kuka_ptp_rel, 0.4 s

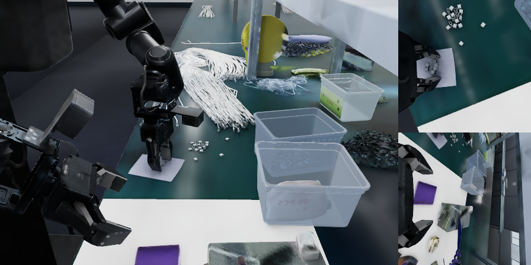R joints 54 -10 -23 -135 -9 26 28, 251 -323 168, 77 23 -59, 27 -96 -2, 107. L joints -18 27 -62 -95 99 50 69, 235 52 16, 7 -2 -100, -34 -94 0, 52. Camera 366 -705 507, -3 88 -46, 100 4 0

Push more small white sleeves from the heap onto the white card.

L: PTP_REL {A1 0.56, A2 2.49, A3 2.22, A4 -7.44, A5 7.46, A6 0.63, A7 8.29}
L: GRIP(54.4)
